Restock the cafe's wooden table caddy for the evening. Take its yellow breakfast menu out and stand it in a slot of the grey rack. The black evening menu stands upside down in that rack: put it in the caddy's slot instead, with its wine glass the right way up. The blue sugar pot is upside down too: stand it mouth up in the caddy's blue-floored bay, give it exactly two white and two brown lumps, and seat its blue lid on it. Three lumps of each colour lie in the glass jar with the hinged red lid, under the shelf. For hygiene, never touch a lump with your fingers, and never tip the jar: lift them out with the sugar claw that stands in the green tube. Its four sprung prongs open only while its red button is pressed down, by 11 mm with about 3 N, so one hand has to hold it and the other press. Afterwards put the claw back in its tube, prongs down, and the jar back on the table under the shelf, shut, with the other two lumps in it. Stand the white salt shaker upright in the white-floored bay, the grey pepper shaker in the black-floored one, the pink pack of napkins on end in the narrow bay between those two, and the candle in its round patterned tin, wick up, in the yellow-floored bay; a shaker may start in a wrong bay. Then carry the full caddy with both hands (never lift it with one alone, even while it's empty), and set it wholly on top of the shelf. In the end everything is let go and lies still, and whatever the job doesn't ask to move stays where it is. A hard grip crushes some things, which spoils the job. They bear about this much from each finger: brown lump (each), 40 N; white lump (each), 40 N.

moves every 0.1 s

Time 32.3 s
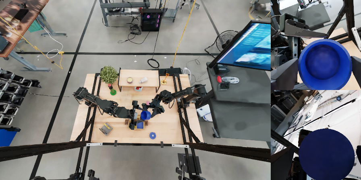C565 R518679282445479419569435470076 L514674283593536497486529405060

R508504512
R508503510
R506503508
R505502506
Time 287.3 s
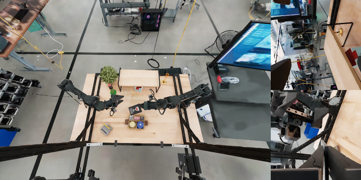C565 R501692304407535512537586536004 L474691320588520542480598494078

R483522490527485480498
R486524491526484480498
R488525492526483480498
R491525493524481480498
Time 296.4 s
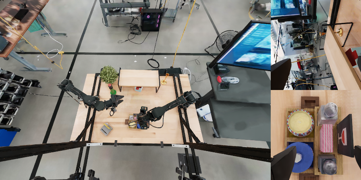C565 R507732286451587506505496600070 L474691319588520542480598494078

R515507491501501505500
R515507491500500505500
R515507492500500505500
R515506494500500505500
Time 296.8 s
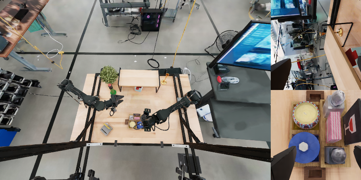C565 R512734283445584507505496600070 L474691319588520542480598494078

R516506494500500505500
R517507494500500505500
R517508495500501506500
R516507496499501505500
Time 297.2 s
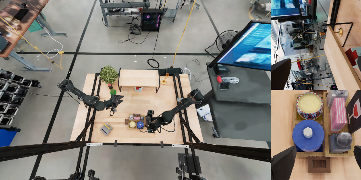C565 R519736281440579507506496600070 L474691319588520542480598494078

R516506497499500505500
R516506498500500505500
R516507498500500505500
R509504499
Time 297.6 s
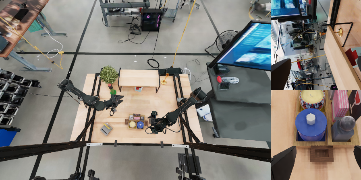C565 R526739279434575506506497600070 L474691319588520542480598494078

R508502500499500502500
R509503500499501502500
R510505501499501503500
R507503501
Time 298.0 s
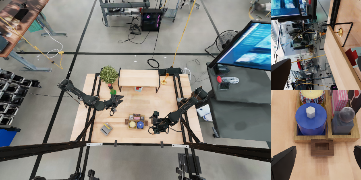C565 R529740279432573505506499600070 L474691320588520542480598494078

R504501501
R504501500500500501500
R504502500
R505503500500500502500
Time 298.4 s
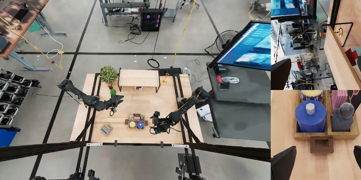C565 R531741279430572505506499600070 L474691320588520542480598494078

R505501500
R505502501
R502501501
hold
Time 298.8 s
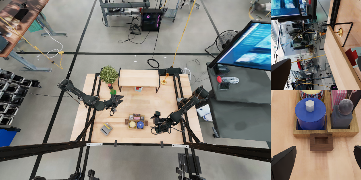C565 R532741279430571505506499600070 L474691319588520542480598494078

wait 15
L500501499499500500500
L501502497497500499500
L503505495495501499500
L504510491492502499500
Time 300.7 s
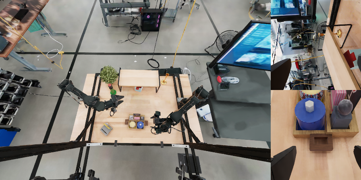C565 R532741280429571505506499600070 L475692318589521541481598489078

L505514489489502499500
L506518486487502499500
L506520485485502499500
L506522482483502500500
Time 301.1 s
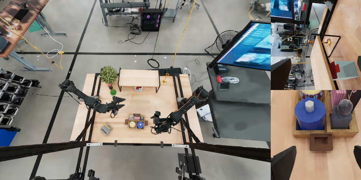C565 R532741280429571505506499600070 L477698314590526535482595474078

L506525481482502500500
L505527480480502501500
L503529479478501501500
L502530478477500502500
